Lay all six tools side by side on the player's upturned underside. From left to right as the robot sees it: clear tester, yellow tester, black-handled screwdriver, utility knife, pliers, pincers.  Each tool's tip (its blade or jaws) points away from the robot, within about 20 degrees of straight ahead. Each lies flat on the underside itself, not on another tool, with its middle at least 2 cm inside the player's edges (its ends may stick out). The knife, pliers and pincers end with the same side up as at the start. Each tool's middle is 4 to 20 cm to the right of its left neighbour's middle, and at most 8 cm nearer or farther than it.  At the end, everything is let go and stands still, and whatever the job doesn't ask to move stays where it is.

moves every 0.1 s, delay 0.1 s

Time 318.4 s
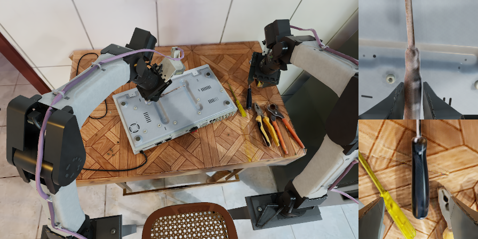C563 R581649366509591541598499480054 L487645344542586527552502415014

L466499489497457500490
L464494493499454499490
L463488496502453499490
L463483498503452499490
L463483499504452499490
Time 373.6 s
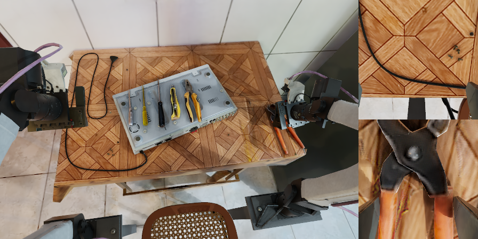C563 R607668335486587547596501528061 L429626309494589545599501512086

R504429521511500497490
R493422525512501497490
R481425526511502497490
R458443526507504499490
R443457526505506500490
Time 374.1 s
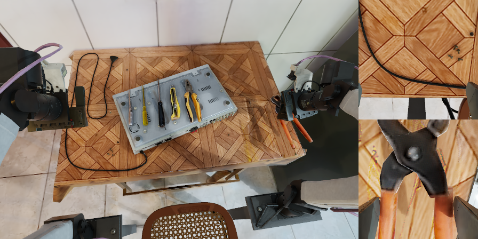C563 R602651336485587546596501529061 L429626309494589545599501512086

R435472528504509500490
R434482528503513500490
R435486532503515499490
R435484535505516499490
R433479539508516500490
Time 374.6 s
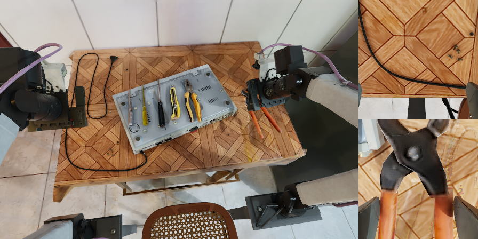C563 R573650343485590541596502529061 L429626309494589545599501512086

R432476540509516500490
R436478538509515501490
R439481536509515501490
R456490530508513501490
R468498525509511501490
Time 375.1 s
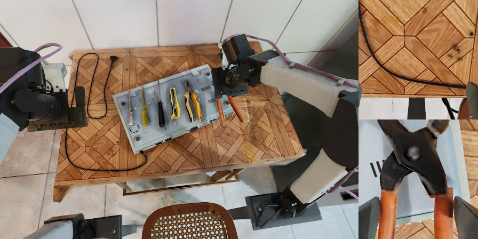C563 R545651353491590543598501520061 L429626309494589545599501512086

R484505520508509500490
R491507518508507500490
R495505514508505500490
R498505509506504499490
R500502504504503498490
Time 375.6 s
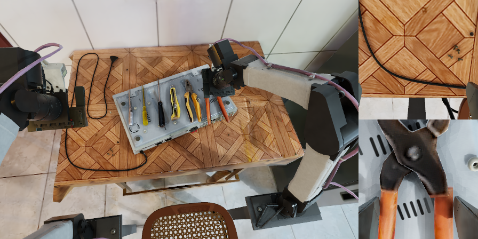C563 R539658358492588547599501514061 L429626309494589545599501512086

R500501503504503498490
R500500503503503498490
R500499502503503498490
R500499502503503498490
R500499502503503498490
R500499502503503498490
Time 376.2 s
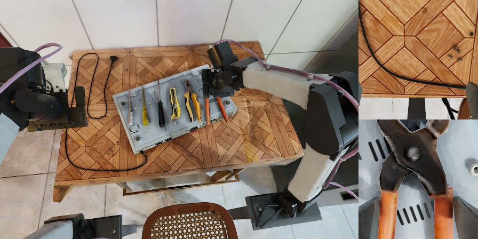C563 R539659358492587549599501513061 L429626309494589545599501512086

R501500501502502498490
hold
hold
hold
hold
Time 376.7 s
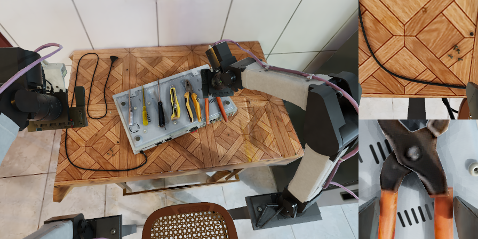C563 R539659358494586550599500512061 L429626309494589545599501512086

hold
hold
R501500500500501500519
R501500500500501500519
R501500500500500500517
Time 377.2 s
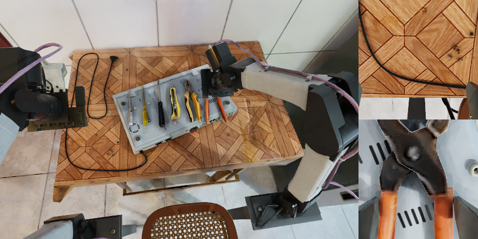C563 R539659359495586551599499511070 L429626309494589545599501512086

hold
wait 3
R495480505502498502500
R492461510506499504500
R492444510506499505500
R492428511507499506500
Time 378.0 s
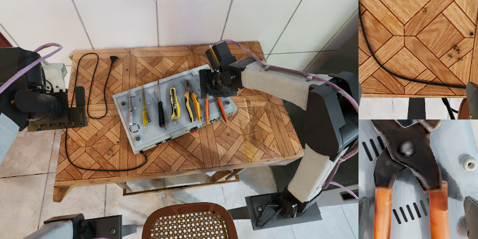C563 R540657358497587549599498510079 L429626309494589545599501512086

R500420504507499505500
R508419497507499505500
R524428484505498504500
R536437476503498503500
R549454469502499503507
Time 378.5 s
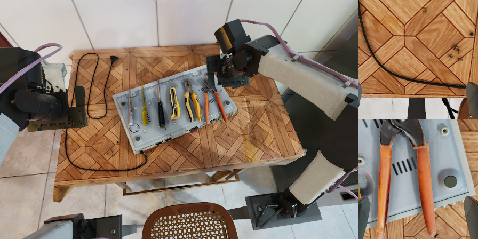C563 R545636353497588548599498511079 L429626309494589545599501512086

R554472462500499502507
R557488455498498501506
R556493455498497501500
R548492460500496501500
R540491467501495502500
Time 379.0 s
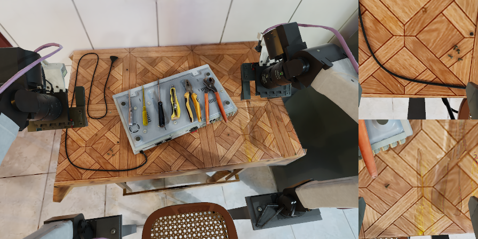C563 R568628336498589546600498508086 L429626309494589545599501512086

R524492478501495502500
R514495486500496502500
R504496494500496502500
R502497496500497502500
R500495497
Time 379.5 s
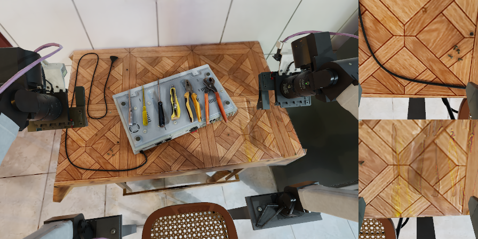C563 R577627329497589546599498511086 L429626309494589545599501512086

R500495497
R501495497
R501495498
R500495498
R500497499
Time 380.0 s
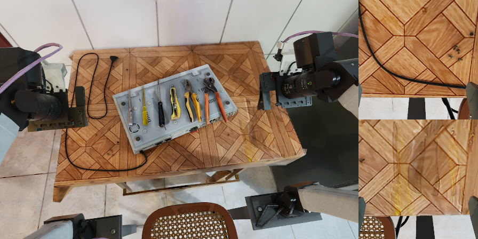C563 R577627329495589546599499512086 L429626309494589545599501512086

R500498500
hold
hold
hold
hold
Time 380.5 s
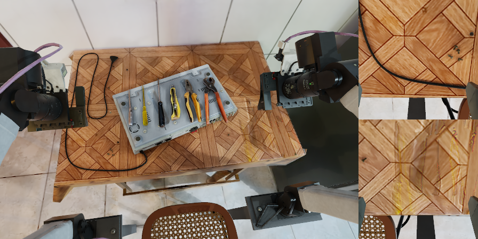C563 R577626328494588546599500513086 L429626309494589545599501512086

hold
hold
hold
hold
hold
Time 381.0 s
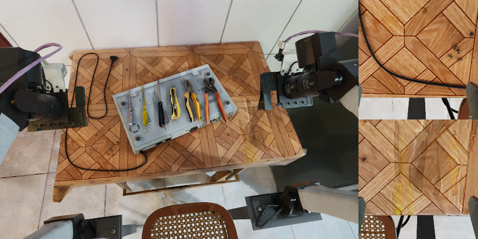C563 R577626328494588546599500513086 L429626309494589545599501512086

hold
hold
hold
hold
hold
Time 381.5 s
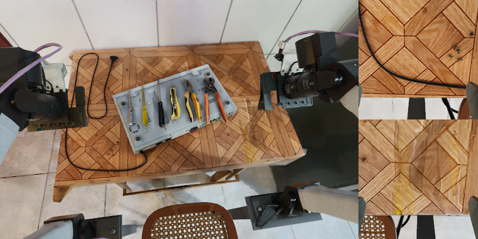C563 R577626328494588546599500513086 L429626309494589545599501512086

done
